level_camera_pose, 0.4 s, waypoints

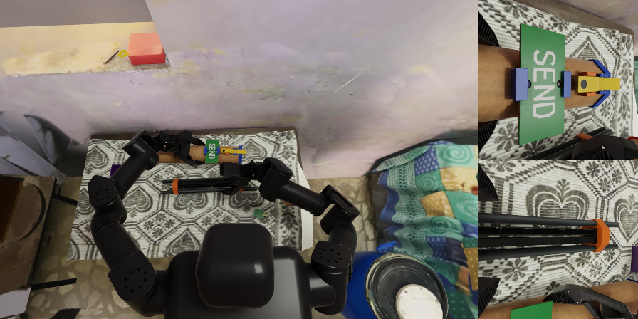R -81 1078 303, -64 77 0, -3 -3 100, 83. L -171 1116 442, 71 71 -1, -2 0 -100, 78. Camera 1153, -1 94 35, 100 1 0
R480770326436577500497497600083 L457779361571571499498500400078

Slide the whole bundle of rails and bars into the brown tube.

R471781325435576497496500600082 L457779361571571499498500400062
